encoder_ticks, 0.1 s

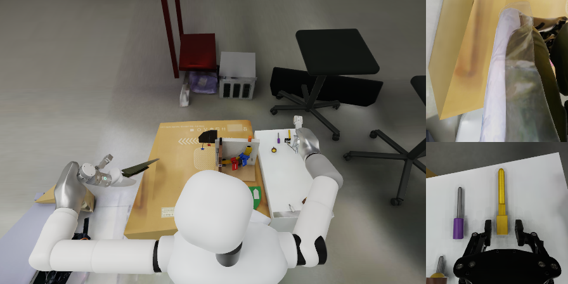R joints 77 31 -125 -34 36 7 21, 665 -425 27, 59 -11 -80, -17 -98 1, 33. L joints -38 85 55 -82 -31 0 -66, 384 417 113, 19 -48 -86, 19 -84 51, 70. Camera -160 33 1250, 56 -1 -83, -4 -100 -1
2929,2403,623,1656,2452,2127,2290,33,1621,3011,2669,1114,1691,2052,1297,70

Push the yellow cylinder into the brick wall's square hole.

2911,2382,626,1698,2456,2111,2298,34,1621,3011,2669,1114,1691,2052,1297,70
